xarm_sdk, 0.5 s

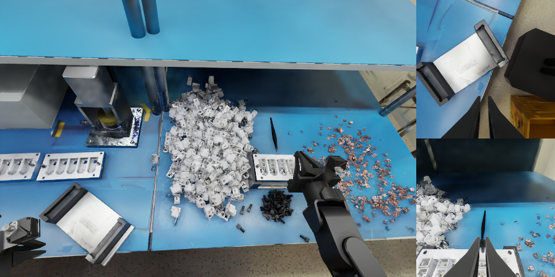R 632 -362 110, 98 -4 -21, -4 -100 -2, 7. L 452 205 133, 11 -32 -94, -94 -34 0, 9. Camera 432 -68 553, 50 -10 -86, -7 -99 8
right.set_servo_cartesian([631.6, -361.9, 110.4, -175.2, -77.8, -7.0])
right.set_gripper_position(59)
left.set_servo_cartesian([452.0, 204.7, 133.3, 179.7, -20.0, -69.8])
left.set_gripper_position(78)

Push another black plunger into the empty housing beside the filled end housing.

right.set_servo_cartesian([627.6, -360.8, 102.3, -177.9, -77.0, -4.3])
right.set_gripper_position(21)
left.set_servo_cartesian([452.0, 204.8, 133.2, 179.7, -20.0, -69.7])
